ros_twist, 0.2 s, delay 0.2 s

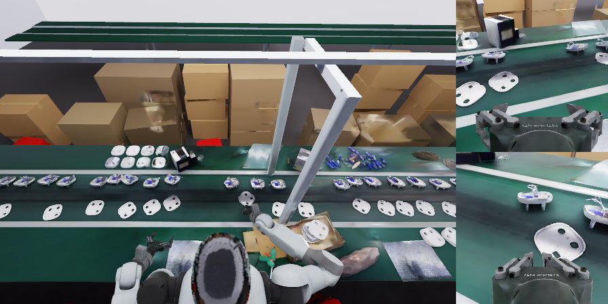R 535 -138 36, 69 27 -67, 37 -93 0, 17. L 301 331 169, 79 -23 -57, -28 -96 1, 102. Camera -93 -10 1314, 66 -1 -75, -1 -100 1

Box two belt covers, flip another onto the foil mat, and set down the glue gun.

right_twist: {linear: {x: 0.023, y: 0.015, z: -0.010}, angular: {x: 0.00, y: 0.00, z: 0.00}}
right_gripper: {position: 0.018}
left_twist: {linear: {x: 0.000, y: 0.000, z: 0.000}, angular: {x: 0.00, y: 0.00, z: 0.00}}
left_gripper: {position: 0.102}
